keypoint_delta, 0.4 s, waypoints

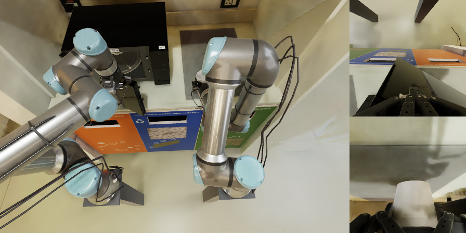R 146 851 687, -6 42 91, -100 0 -6, 76. L -241 652 486, -1 97 23, -100 0 -7, 0. Camera 921, -1 88 47, 100 2 0

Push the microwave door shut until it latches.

R502520502460499497539500502 L551510605501487542492487541
